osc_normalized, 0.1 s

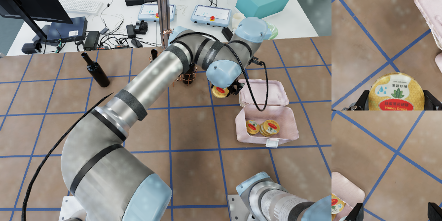R 302 -649 231, -1 0 -100, -83 -55 1, 88. L 543 -236 184, 0 0 -100, -61 -79 0, 72. Camera 183 -16 789, 41 4 -91, -2 -100 -5

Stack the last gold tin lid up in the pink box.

[0.000, 0.000, 0.000, 0.000, 0.000, 0.000, -0.99, -0.108, -0.160, -0.025, -0.001, -0.001, -0.075, 0.29]
